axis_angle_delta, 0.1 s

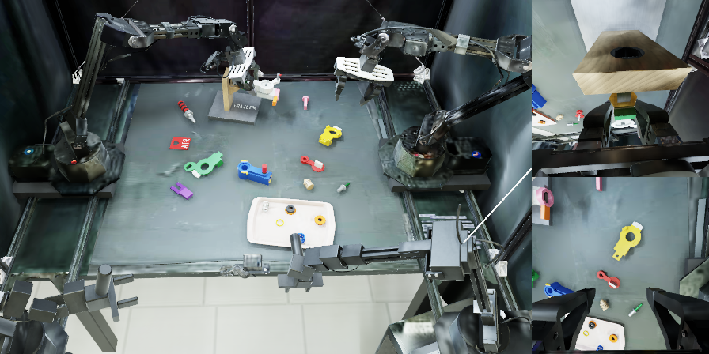R 82 -268 210, 11 23 -97, -6 -97 -24, 60. L 260 -5 101, -6 -29 -96, 97 -23 1, 25. Camera -883 -16 1017, 65 -2 -76, -2 -100 0

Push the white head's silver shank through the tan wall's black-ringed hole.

right position: 0.0 0.0 0.0; rotation: -0.48 0.78 -0.40 0.1
left position: 0.5 -0.1 1.4; rotation: -0.75 -0.57 0.34 1.5; gripper: 0.0
